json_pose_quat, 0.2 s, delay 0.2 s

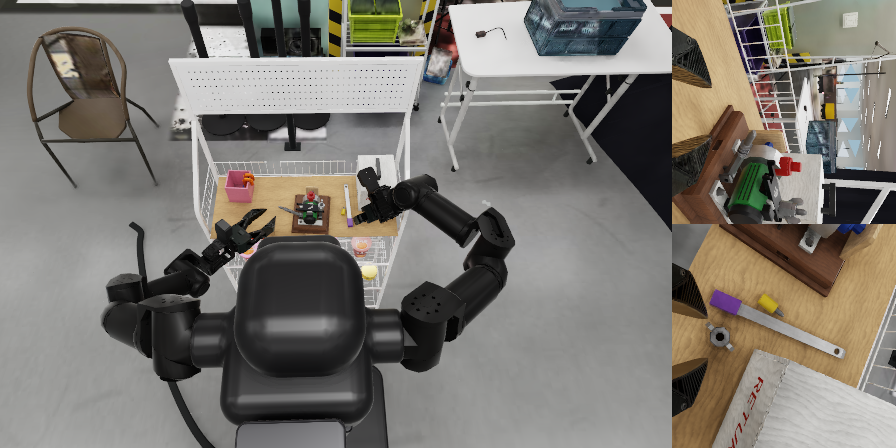R 516 -187 76, 37 17 -91, 43 -90 0, 35. L 534 141 66, 74 -66 -15, -66 -75 0, 42. Camera -196 -49 1268, 50 -3 -87, -3 -100 2
{"right": {"position": [0.516, -0.187, 0.076], "rotation": [0.044, -0.954, -0.214, -0.204], "gripper": 0.035}, "left": {"position": [0.534, 0.141, 0.066], "rotation": [0.231, 0.707, -0.269, 0.611], "gripper": 0.042}}

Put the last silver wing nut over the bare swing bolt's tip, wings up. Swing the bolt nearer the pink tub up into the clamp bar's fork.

{"right": {"position": [0.524, -0.182, 0.055], "rotation": [0.045, -0.954, -0.214, -0.204], "gripper": 0.036}, "left": {"position": [0.553, 0.106, 0.066], "rotation": [0.234, 0.703, -0.271, 0.615], "gripper": 0.000}}
